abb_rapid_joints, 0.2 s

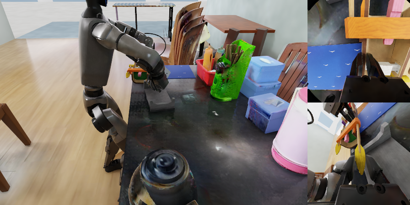R joints -61 -62 100 5 94 -5 40, 217 -50 67, 9 91 -40, 66 -36 -67, 25. L joints -68 55 -77 21 -5 0 -65, 279 146 58, -9 -20 -98, -91 42 0, 8. Camera -124 -886 519, 33 78 -54, 92 -39 0
T_ROB_R: MoveAbsJ [-60.9,-62.2,99.8,5.3,94.4,-5.1,39.7], vmax, fine, tool0;
T_ROB_R: g_MoveTo 24.9;
T_ROB_L: MoveAbsJ [-68.2,55.2,-76.7,20.7,-5.2,0.3,-65.3], vmax, fine, tool0;
T_ROB_L: g_MoveTo 8.0;

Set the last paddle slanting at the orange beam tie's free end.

T_ROB_R: MoveAbsJ [-62.0,-61.8,99.8,5.2,94.1,-4.1,39.2], vmax, fine, tool0;
T_ROB_R: g_MoveTo 0.0;
T_ROB_L: g_MoveTo 0.0;
